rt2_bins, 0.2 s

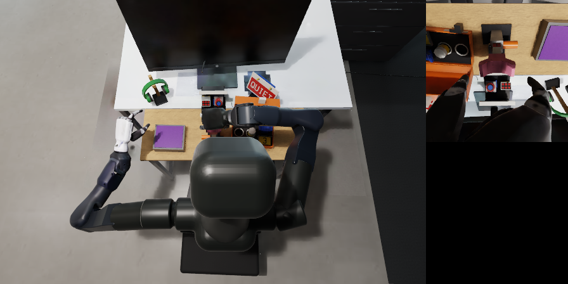R 347 30 242, 27 1 -96, 0 100 1, 85, tips 18 70 175, 19 169 185, 0 92 117, -19 97 119, -36 103 117. L 387 322 246, 66 -70 -28, 59 25 77, 58, tips -5 84 166, -4 156 177, 10 97 113, 24 100 112, 41 104 109. Camera -16 19 1138, 31 1 -95, 0 -100 -1

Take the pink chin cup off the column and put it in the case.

0 128 127 128 128 128 128 20 128 128 128 128 128 128 128 128 128 128 128 128 128 128 128 128 128 128 128 128 128 88 128 128 128 128 128 128 128 128 128 128 128 128 128 128 128
